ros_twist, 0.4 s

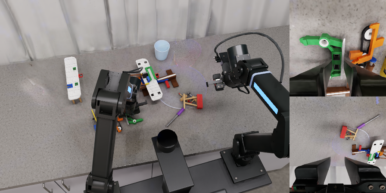R 260 -275 251, 41 -3 -91, 9 100 0, 33. L 358 84 21, 19 5 -98, -5 100 5, 22. Camera -237 174 1146, 50 -14 -85, -28 -96 0

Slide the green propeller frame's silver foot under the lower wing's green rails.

right_twist: {linear: {x: 0.000, y: 0.000, z: 0.000}, angular: {x: 0.00, y: 0.00, z: 0.00}}
right_gripper: {position: 0.032}
left_twist: {linear: {x: -0.001, y: 0.001, z: 0.057}, angular: {x: 0.01, y: 0.01, z: 0.00}}
left_gripper: {position: 0.000}
